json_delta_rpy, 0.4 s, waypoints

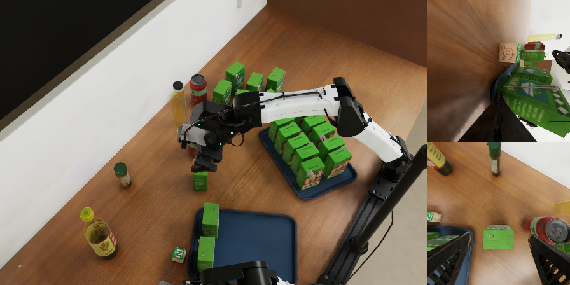R 480 99 150, 44 28 -85, 54 -84 0, 91. L 300 339 19, 46 -76 -46, 23 -40 89, 0. Camera 78 580 1101, 33 -47 -82, -82 -58 0

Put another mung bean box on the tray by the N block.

{"right": {"position": {"x": -7.3, "y": -2.7, "z": -76.1}, "rotation": {"roll": -0.5, "pitch": 0.7, "yaw": 0.1}, "grip": 0.92}, "left": {"position": {"x": -12.1, "y": 0.5, "z": -17.3}, "rotation": {"roll": 3.4, "pitch": 3.8, "yaw": -1.9}}}
